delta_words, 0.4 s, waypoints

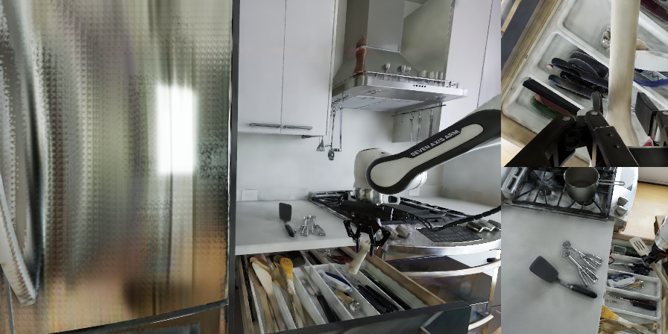R 404 327 557, 0 100 -5, -69 3 72, 36. Camera 380, 0 9 100, 100 -3 0

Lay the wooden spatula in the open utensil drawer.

R right 14 down 84 near 14 tipaway 2 cw 6 close 36
